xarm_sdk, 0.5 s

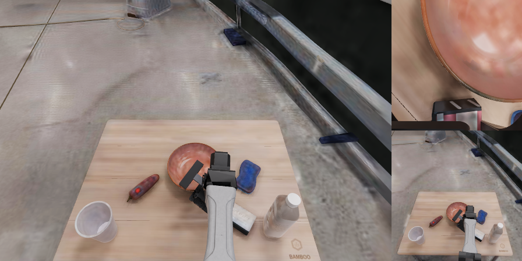R 525 -82 23, 27 11 -96, 78 -60 15, 59. Camera 235 0 741, 66 -1 -75, -2 -100 -1
arm.set_servo_cartesian([525.5, -81.6, 22.5, 170.9, -14.3, 54.8])
arm.set_gripper_position(680)

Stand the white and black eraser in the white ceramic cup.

arm.set_servo_cartesian([462.4, -34.7, 136.7, 172.0, -26.3, 53.9])
arm.set_gripper_position(216)
